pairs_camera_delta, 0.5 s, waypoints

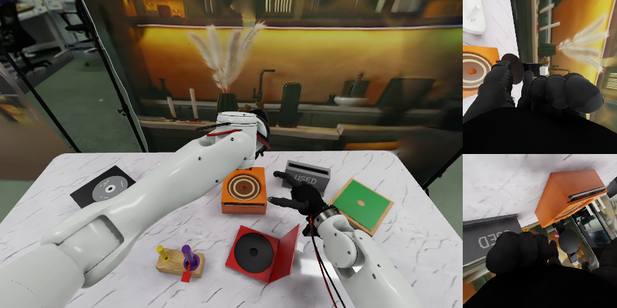R 153 139 703, -91 3 41, -31 61 -73, 93, tips -48 -89 191, -42 -211 198, 10 -130 121, 20 -128 110, 29 -125 98. L 23 -49 646, -55 25 80, 56 -60 57, 37, tips -47 135 182, -44 190 185, -16 137 116, -2 136 108, 9 134 100. Camera 702, -2 -71 -71

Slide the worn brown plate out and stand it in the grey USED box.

L: position x=+2 y=+50 z=+49 rotation rx=-3.4 ry=+12.5 rz=+1.9 grip=-19 thumb thumb_x=+9 thumb_y=+9 thumb_z=-2 index index_x=+8 index_y=-9 index_z=-2
